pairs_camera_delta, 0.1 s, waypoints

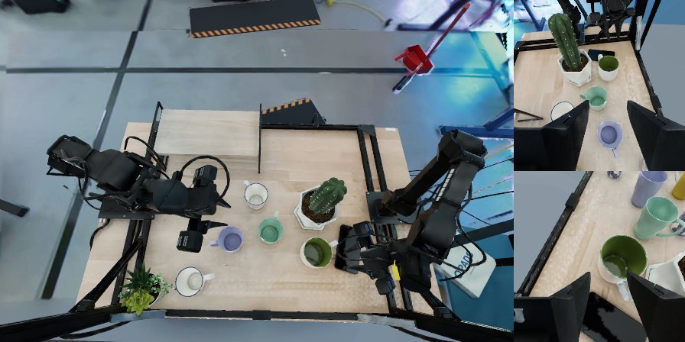R 275 261 711, -65 39 65, -26 -92 30, 39. L -77 104 569, 73 35 59, -13 91 -39, 39. Camera 932, 0 -41 -91

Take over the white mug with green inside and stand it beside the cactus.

done
